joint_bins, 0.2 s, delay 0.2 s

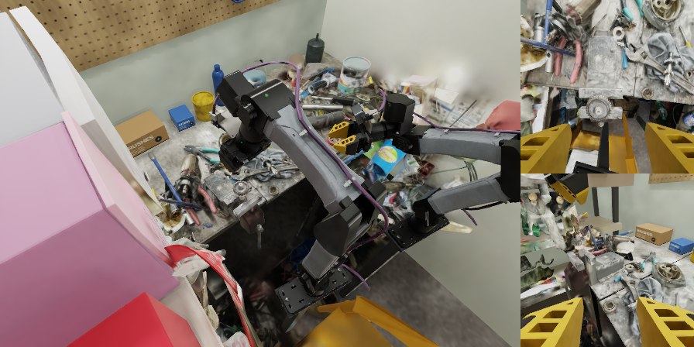R joints 7 69 34 20 -63 -12, 284 -19 237, 33 94 -12, 94 -34 -5, 40. L joints 12 88 105 -86 -2 -5, 304 273 297, 35 11 -93, 31 -95 0, 56. Camera -105 425 827, 52 -27 -81, -45 -89 0

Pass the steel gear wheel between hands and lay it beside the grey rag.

144 156 134 168 132 144 159 128 128 127 128 128 128 154
